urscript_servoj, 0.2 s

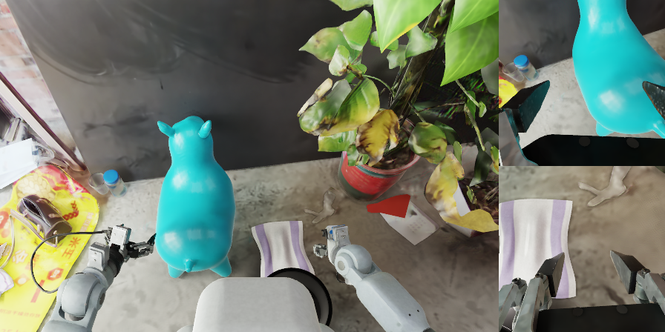R joints -59 45 -4 98 66 -41 28, 447 -247 139, 46 10 -88, 15 -99 -4, 57. L joints 105 -44 -58 -127 -46 36 8, 417 329 388, 77 -23 -59, -28 -96 0, 101. Camera -39 3 1566, 49 0 -87, -1 -100 -1
servoj([-1.0347, 0.7895, -0.0675, 1.7118, 1.1472, -0.7217, 0.4825]) # right
rq_move(111) # right
servoj([1.8375, -0.7721, -1.0041, -2.2123, -0.8108, 0.6366, 0.1322]) # left
rq_move(0) # left

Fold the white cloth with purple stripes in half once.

servoj([-0.8579, 0.7979, -0.2581, 1.6283, 1.3008, -0.7237, 0.6004]) # right
rq_move(148) # right
